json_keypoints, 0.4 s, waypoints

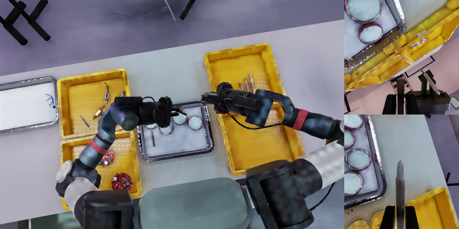R 371 -186 203, 51 43 -75, 86 -27 43, 9. L 332 -24 196, 8 -81 -59, 82 -28 50, 7. Camera 69 33 1168, 25 -4 -97, -17 -99 -1
{"right": {"points": [310.4, -237.0, 292.9, 358.7, -181.8, 196.8, 384.1, -189.7, 209.5]}, "left": {"points": [322.8, 72.6, 266.4, 343.7, -27.9, 202.7, 321.2, -20.1, 189.1]}}

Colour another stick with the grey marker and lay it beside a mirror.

{"right": {"points": [310.8, -237.6, 292.9, 363.4, -184.0, 198.8, 380.6, -189.3, 207.5]}, "left": {"points": [302.6, 54.3, 260.8, 316.5, -26.8, 172.9, 303.3, -15.6, 162.8]}}
